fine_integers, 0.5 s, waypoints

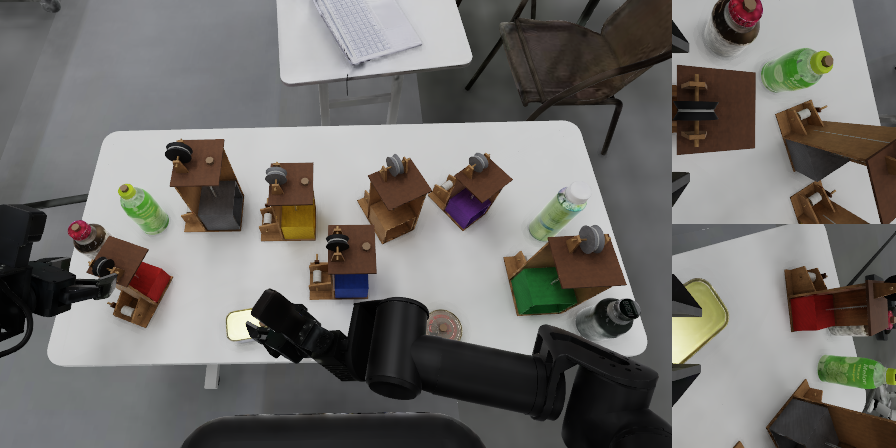R 333 141 94, 42 69 -58, 86 -52 0, 36. L 386 412 197, 53 -19 -83, -33 -94 0, 85. Camera 147 -11 875, 43 2 -90, 0 -100 -2
33315,14077,9382,-21383,-12102,-10952,3645,38635,41171,19666,28717,-4886,8810,8478

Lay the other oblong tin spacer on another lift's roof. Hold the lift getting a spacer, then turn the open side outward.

33143,14281,6785,-21378,-12099,-10963,2359,39988,40759,17392,28748,-4889,8752,8459
